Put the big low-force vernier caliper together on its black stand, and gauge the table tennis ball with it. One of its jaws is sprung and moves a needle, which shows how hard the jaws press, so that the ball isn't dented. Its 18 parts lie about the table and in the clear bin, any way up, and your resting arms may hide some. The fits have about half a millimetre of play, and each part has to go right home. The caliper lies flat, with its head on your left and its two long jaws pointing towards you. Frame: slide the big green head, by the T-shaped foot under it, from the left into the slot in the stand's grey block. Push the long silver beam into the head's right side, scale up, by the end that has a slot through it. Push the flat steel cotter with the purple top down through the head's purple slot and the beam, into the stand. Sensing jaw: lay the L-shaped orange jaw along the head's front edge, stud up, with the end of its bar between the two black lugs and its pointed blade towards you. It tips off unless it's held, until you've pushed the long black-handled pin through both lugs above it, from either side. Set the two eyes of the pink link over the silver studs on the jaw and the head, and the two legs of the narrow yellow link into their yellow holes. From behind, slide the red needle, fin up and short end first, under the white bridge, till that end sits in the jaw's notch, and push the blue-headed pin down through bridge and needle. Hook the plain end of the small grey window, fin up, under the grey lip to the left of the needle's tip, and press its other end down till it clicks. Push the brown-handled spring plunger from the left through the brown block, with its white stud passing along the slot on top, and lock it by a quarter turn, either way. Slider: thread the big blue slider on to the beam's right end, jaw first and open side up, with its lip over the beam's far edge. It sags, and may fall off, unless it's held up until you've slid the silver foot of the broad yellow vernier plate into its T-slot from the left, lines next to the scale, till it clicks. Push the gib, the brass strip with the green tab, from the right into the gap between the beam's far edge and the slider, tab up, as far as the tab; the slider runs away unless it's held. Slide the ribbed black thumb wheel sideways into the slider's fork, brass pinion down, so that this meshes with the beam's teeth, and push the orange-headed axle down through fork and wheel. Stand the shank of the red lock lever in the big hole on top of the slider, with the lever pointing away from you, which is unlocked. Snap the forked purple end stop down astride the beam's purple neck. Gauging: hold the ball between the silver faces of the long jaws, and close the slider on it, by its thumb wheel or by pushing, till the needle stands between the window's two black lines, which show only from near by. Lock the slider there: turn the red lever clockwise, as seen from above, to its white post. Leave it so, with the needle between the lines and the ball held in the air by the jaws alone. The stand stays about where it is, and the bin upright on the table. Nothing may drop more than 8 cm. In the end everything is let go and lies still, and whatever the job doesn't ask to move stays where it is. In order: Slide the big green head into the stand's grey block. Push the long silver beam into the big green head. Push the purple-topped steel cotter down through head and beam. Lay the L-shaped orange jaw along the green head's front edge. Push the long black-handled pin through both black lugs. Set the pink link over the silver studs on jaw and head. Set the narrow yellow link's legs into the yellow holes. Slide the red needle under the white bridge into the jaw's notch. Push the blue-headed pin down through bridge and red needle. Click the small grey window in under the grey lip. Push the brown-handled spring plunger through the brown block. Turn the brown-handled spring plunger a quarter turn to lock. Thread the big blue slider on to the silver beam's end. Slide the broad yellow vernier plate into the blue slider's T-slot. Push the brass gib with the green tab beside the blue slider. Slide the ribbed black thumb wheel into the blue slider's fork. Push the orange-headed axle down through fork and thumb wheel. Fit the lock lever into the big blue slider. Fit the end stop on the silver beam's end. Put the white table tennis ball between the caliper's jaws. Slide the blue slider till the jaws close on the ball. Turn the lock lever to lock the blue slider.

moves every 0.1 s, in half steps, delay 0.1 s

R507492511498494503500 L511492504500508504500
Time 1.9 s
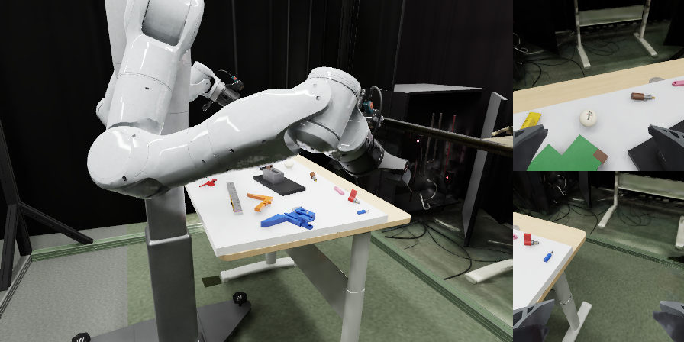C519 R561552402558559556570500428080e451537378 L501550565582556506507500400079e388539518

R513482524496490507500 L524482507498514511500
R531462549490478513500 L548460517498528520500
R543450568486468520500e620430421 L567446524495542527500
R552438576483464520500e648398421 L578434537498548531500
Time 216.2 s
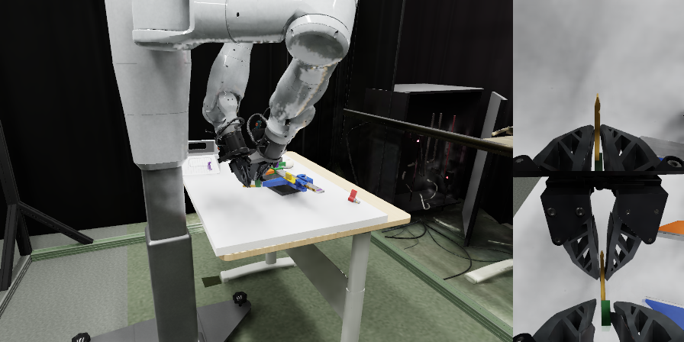C519 R500582482464587535571500571016e526481395 L494589487535587465570501571003e491456509

hold
hold
R501500498500500500485
R501500498500500500485
R501500498500500500495
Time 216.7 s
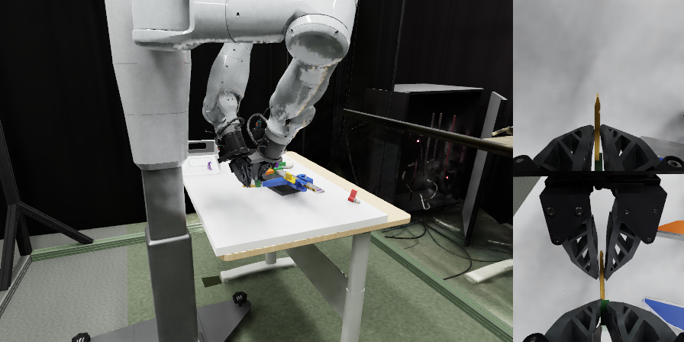C519 R500582482464587535571500571006e526481395 L494589487535587465570501571003e491456509

R501500498500500500495
R501500498500500500495
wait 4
L499500502500500500514
L497500501499500502506
L497500501499500502511e500498528
L499500502500500500507e499500525
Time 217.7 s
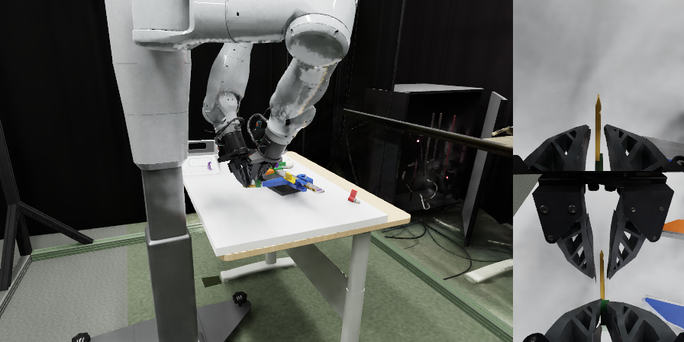C519 R500582482464587535571500571006e526481395 L494589487535587464570501571011e491456509

L501500498500500500505
L498502496
hold
hold
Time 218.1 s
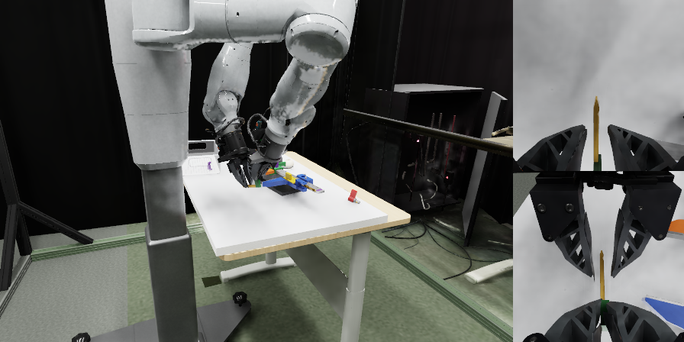C519 R500582482464587535571500571006e526481395 L494589488535587465570501571016e491455512

L493486503
L488474509
L494454517502508501500e477448538
L502442524504516500500e465426542
R500486500 L538448525508536498484
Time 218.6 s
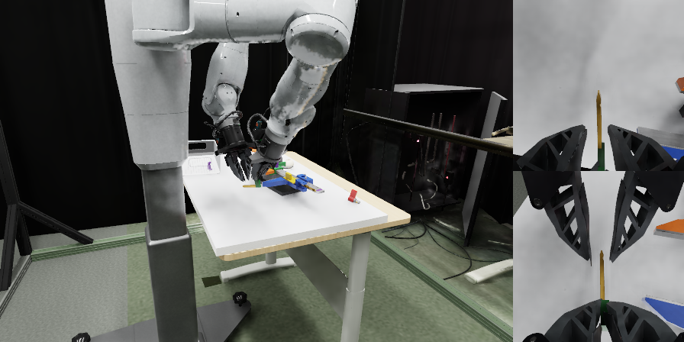C519 R500582482464587535571500571006e526481394 L493581490532588464575501567016e488448515

R500472500 L559464526513556498484
R523454500503502502495 L587480538514566492495e485472498
R545444499508506502495 L588490539511570493500e497498512
R585460495511512504495 L592496537505570491500
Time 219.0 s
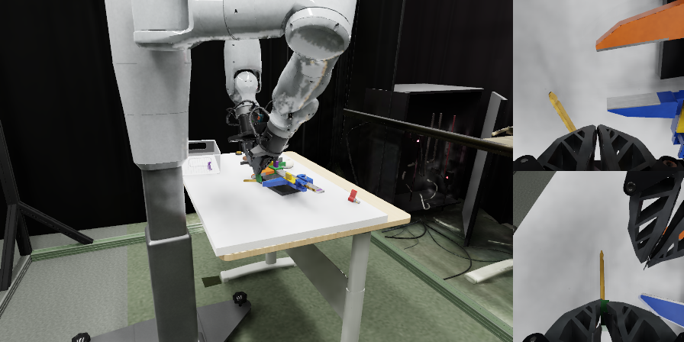C519 R502576481463586536571501570006e525479392 L502577495515590459595497530000e484440515

R608478490514516508495 L589500535502572492500
R628492486514520508495e485526470 L584502534500572493500e522552530
R629498484515518509495e490536482 L585502533495572492500e522564546
R625506482514518511495 L582502526488564493500
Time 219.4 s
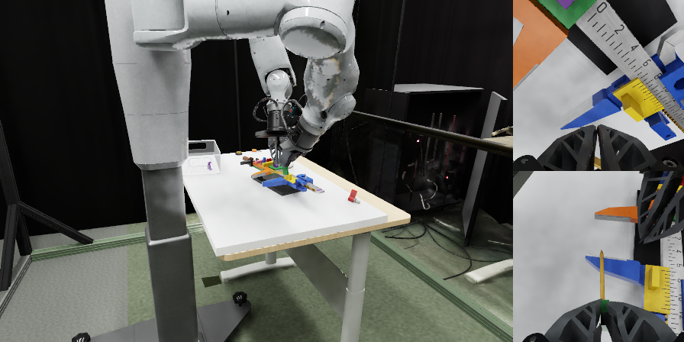C519 R527571479462578550578498562006e523480387 L521576502493590456595492469000e488450520

R624506484513518513495 L574506524486560492500
R606520487513514510495 L558516521490546494500
R589534488509512508495 L545522515491534495500e507582539
R554552492505508508495 L522526506495518497500e499560541
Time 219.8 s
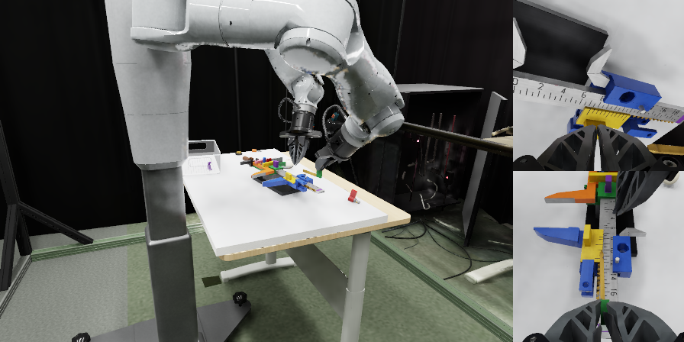C519 R547573476462571559583499555006e524486390 L531578507480587455579486440000e491463525

R530564497502506504495e498556534 L515524495
R507554500e495546520 L501514494
R499536502 L498506499
R496516502 Le495506520
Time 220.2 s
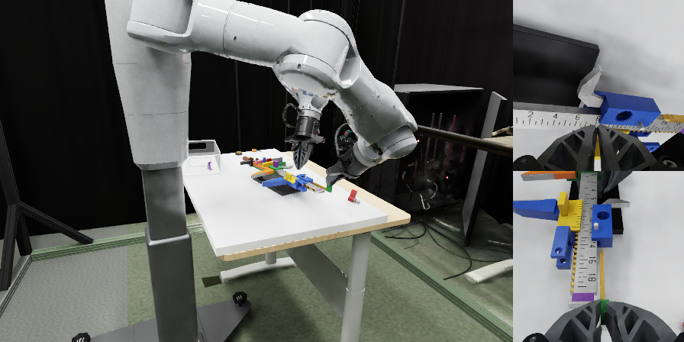C519 R553583475462569561585500552006e524494396 L533581507479586454576484437000e491470530

R497506501 Le495506520
L501498494
hold
hold
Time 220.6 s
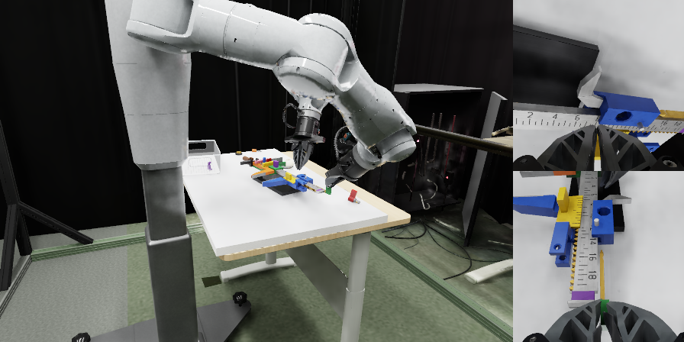C519 R553584475462569561585500553006e524495397 L534581507479586454576484437000e490471532

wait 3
L500510500
L500520500
L498524499
L499524497e495528516
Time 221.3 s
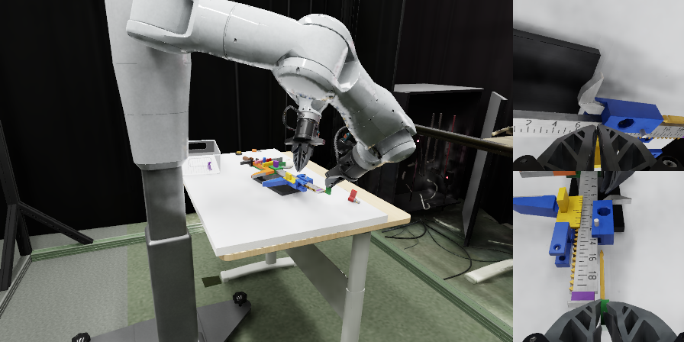C519 R553584475462569562585500552006e524495397 L534584507480586453576484437000e490473533

L499514497e495520516
L502502492
hold
hold
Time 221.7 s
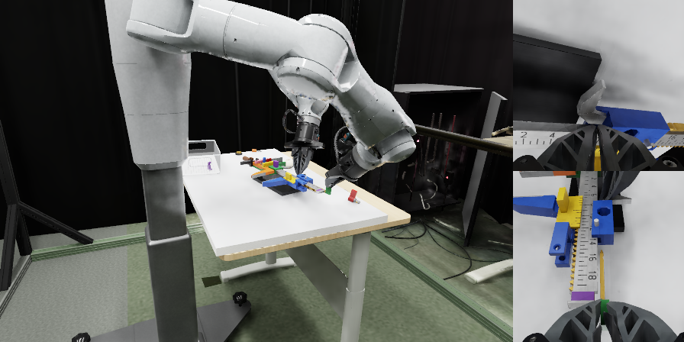C519 R553584475462569562585500552006e524495397 L534586506479586453576484437000e490476534

hold
R499498502
R495496504504500498495
R494496506
R495498501
R495500504
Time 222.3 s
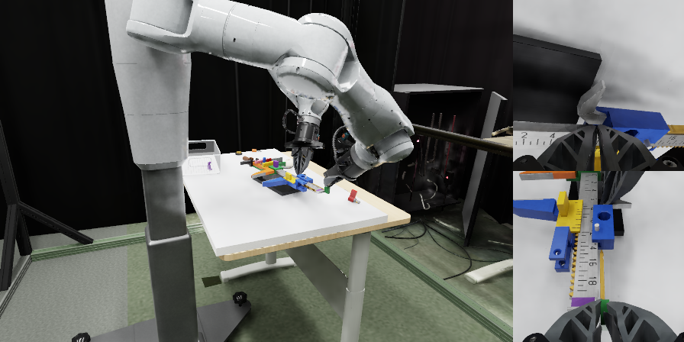C519 R552584476463568563585498552006e524495396 L534586506479586454576484437000e490476534

R495500504
R494500506
R494498506
R494498506
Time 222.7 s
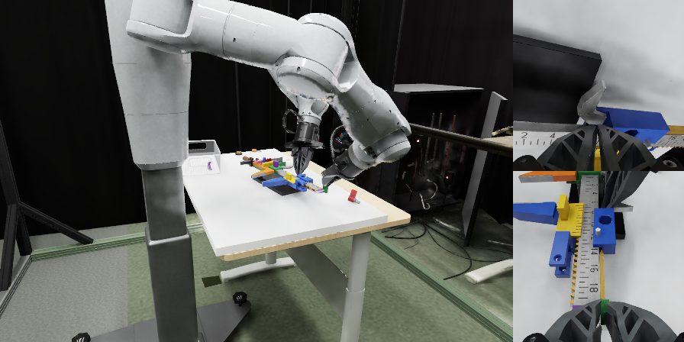C519 R551584478463568563585498552006e524495396 L534586506479586454576484437000e490476534

R496498507
R497500505
R497500505
R494498510
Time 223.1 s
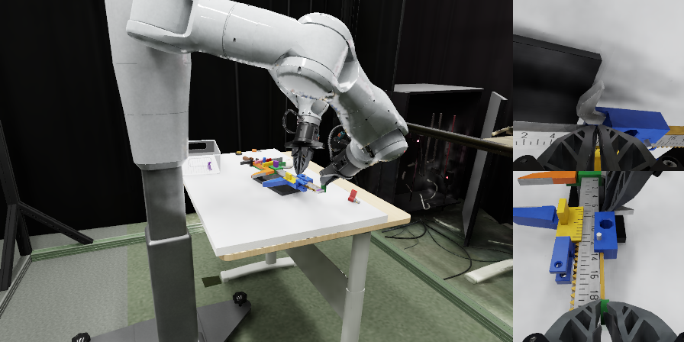C519 R550584479463568563585498552006e524495396 L534586506479586454576484437000e490476534

R492498514
R491498515
R490498517
R490498517
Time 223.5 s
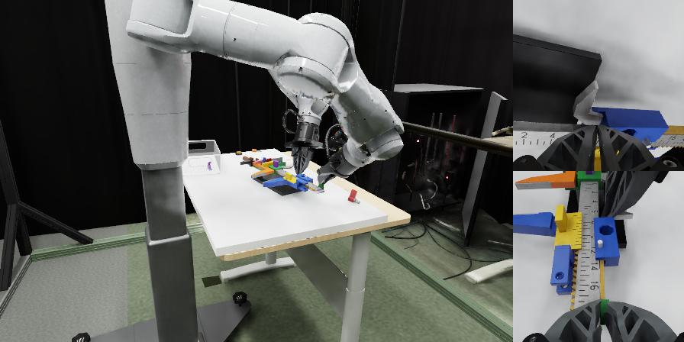C519 R548584482463568563585498552006e524495396 L534586506479586454576484437000e490476534

R488498516
R490498517
R490498517
R491498515
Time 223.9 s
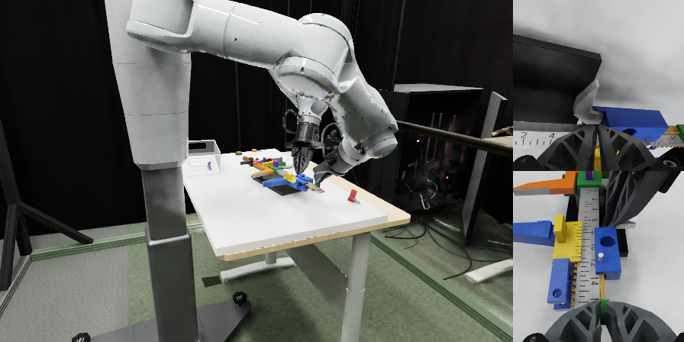C519 R546584485463568563585498552006e524495397 L534586506479586454576484437000e490476534

R491500515
R491500515
R489500514
R489498514
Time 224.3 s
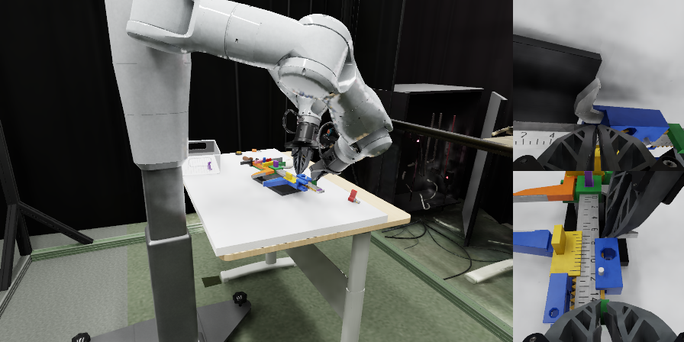C519 R544584489463568563585498552006e524495398 L534586506479586454576484437000e490476534

R488498516
R488500516e498510503
R489500514e497512501
R491500511
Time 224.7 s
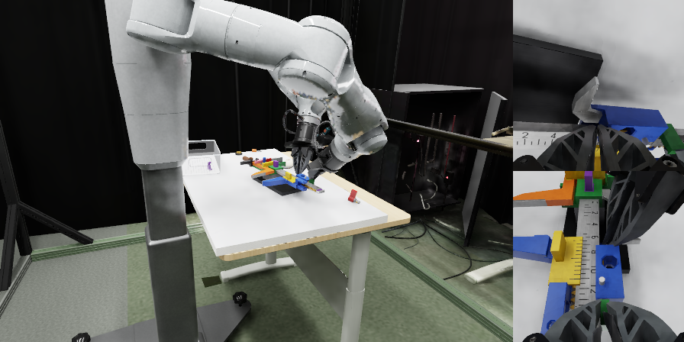C519 R543583491463569563585498552006e524496399 L533586507479586454576484437000e490476534

R493500508
R495500504
R495500504
R495500504
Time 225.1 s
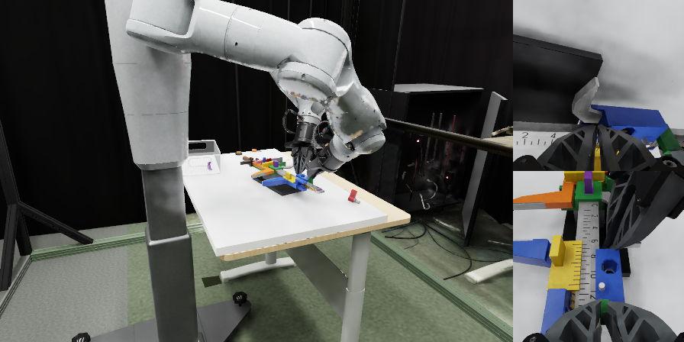C519 R542583492463569563585498552006e524497399 L533586507479586454576484437000e490476534

R495500504
R495500504
R495500504
R495500504
R495500504
R495500504
R495500504
R497500501500500500514
R500500500
R499500497500500500510
Le497504510
Le497504510
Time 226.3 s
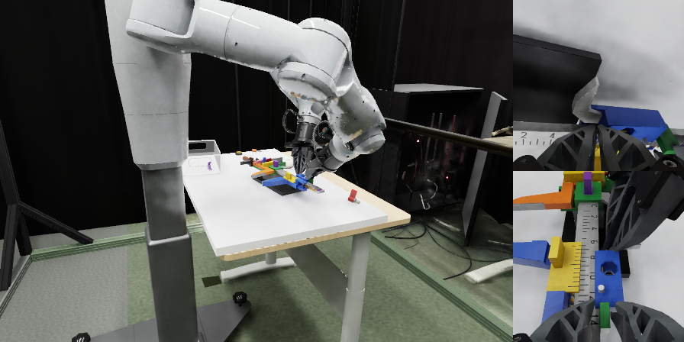C519 R542583492463568563585498552018e524497399 L534586506479586454576484437000e490476534

hold
hold
R505492491 L495488513
R510482483 L488476523504498500500
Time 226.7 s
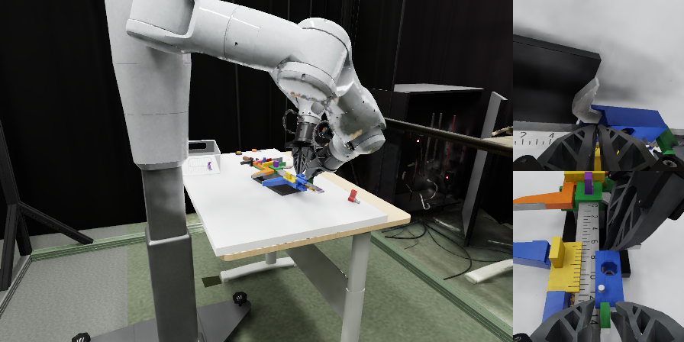C519 R542583491463568563585498552018e524496398 L533586506479586453576484437000e489475536

R510468476488500493500 L479452546509494501500
R507462474476500486500 L471434564511492502500
R496458479462498475522 L463436585513490501540e458424554
R489460479450498467522 L456448593513488501540e452434557
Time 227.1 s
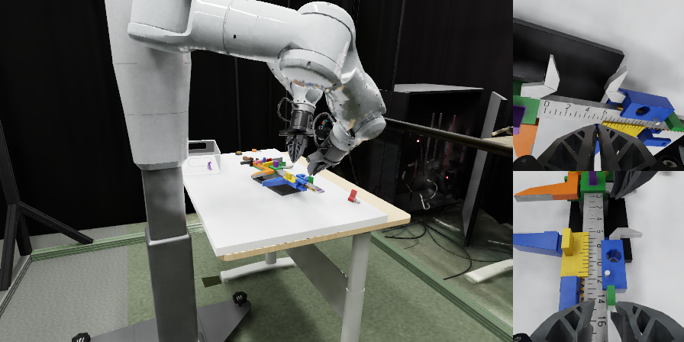C519 R543579486469579553586500551023e525490395 L529576516481588457579488440005e485464542

R482460491456496471512 L451466597513486501540
R484468495465494477500e510470527 L446482610515486502521
R491480495476496486500e507486520 L439492622517482503508
R491484504486498492500 L438498626518480501500
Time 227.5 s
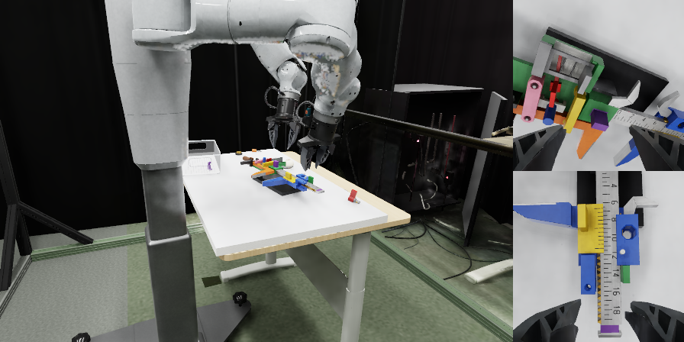C519 R540572482485596524585500553039e527481398 L518570540485593466586495449050e474453553

R500492500492500493500 L435498627519482500500
L435498627519482500500
L436498625516480500500
L436500625517480499500
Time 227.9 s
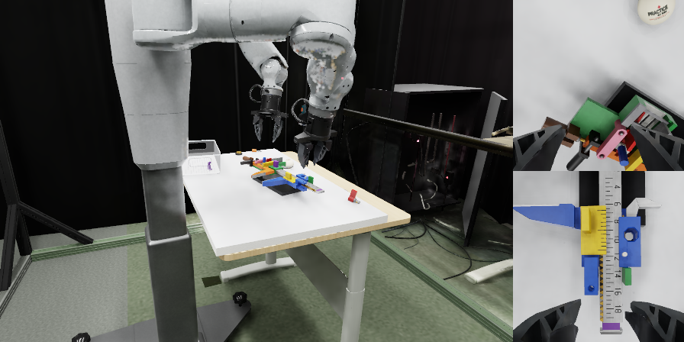C519 R540571483488597521585499553039e527479400 L507570563489596475591499459051e465449560

L437500628517480499500
L435498627517480499500
L437500628518480497500
L438502626516480496500
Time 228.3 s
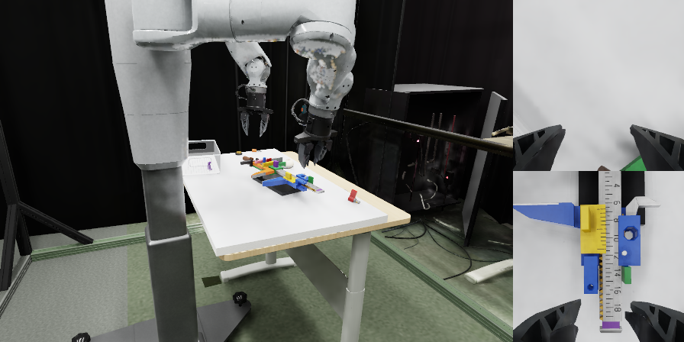C519 R540571483488597521585499553039e527479400 L495571588494599486596502472051e456448566

L443516615514482497500e481522519
L447530604513484498500e492532516
L449550588512486500500
L455564575510488499500
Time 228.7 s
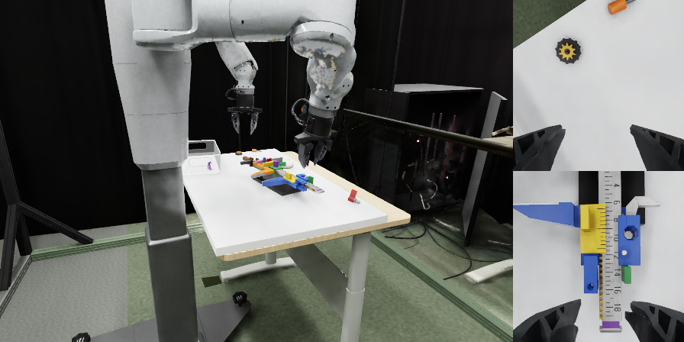C519 R540571482488597521585499553039e527479400 L485575611499600495599500484051e451453571

L462568559507490500500
L468568549506492501500
L480552530
L487536513
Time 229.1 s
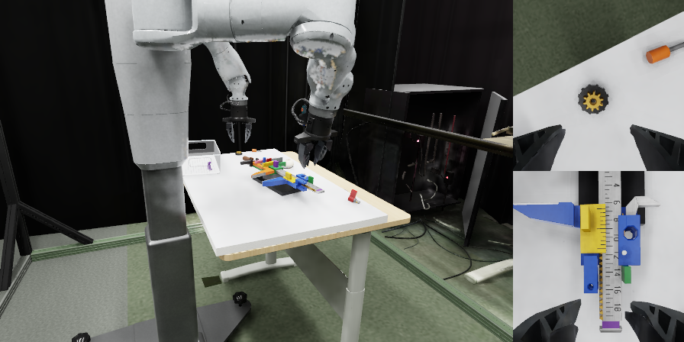C519 R540571482488597521585499553039e527479400 L479588622500600500600500491051e451465574

L494516506
L496506502
hold
hold
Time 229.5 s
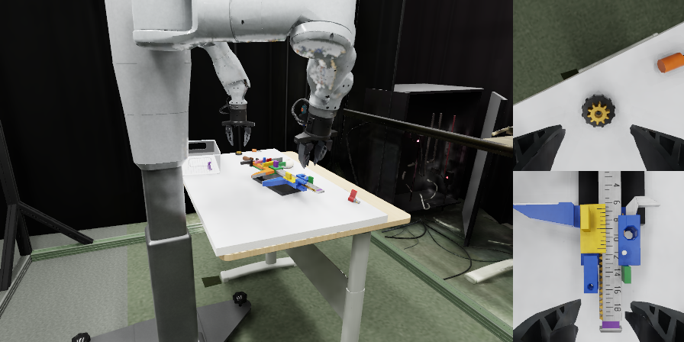C519 R540571482488597521585499553039e527479400 L478591623500600500600500491051e452470575

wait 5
L499514502
L500530500
L502542497
L503546499
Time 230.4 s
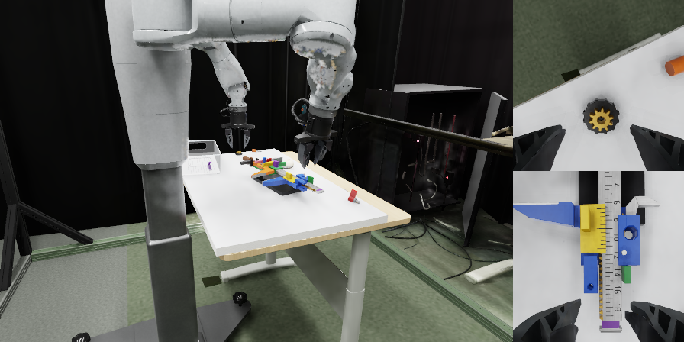C519 R540571482488597521585499553039e527479400 L478595624499600500600501491051e453473574

L503536499
L503526499
L504512498501500498490
L503504499501500498490
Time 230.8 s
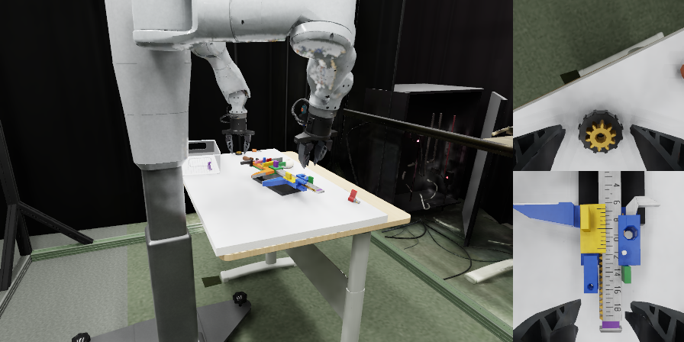C519 R540571482488597521585499553039e527479400 L478601624499600500600501491049e454479574

L501500498500500500494
hold
hold
hold
L502498501500500500460
